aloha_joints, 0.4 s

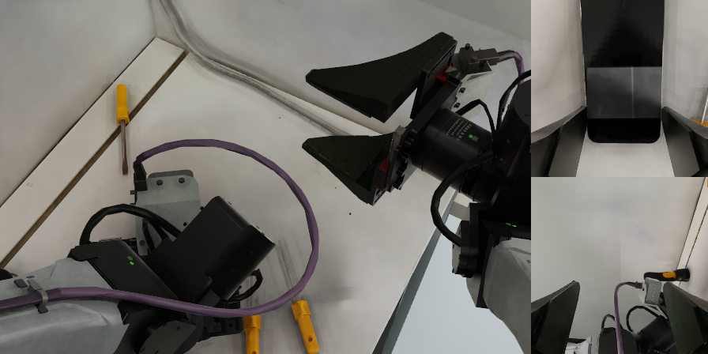R joints -18 59 16 42 -60 90, 271 -120 216, 74 67 -1, -3 1 -100, 86. L joints -56 76 33 -24 -31 -47, 191 40 26, 61 1 -79, -2 -100 -3, 74. Camera -119 -5 710, 55 -9 -83, -16 -99 0
[-0.969, 1.318, 0.572, -0.421, -0.536, -0.828, 0.85, -0.322, 1.037, 0.274, 0.733, -1.053, 1.568, 0.99]

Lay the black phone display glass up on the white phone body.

[-0.975, 1.323, 0.582, -0.430, -0.542, -0.836, 0.73, -0.322, 1.037, 0.274, 0.733, -1.053, 1.568, 1.00]
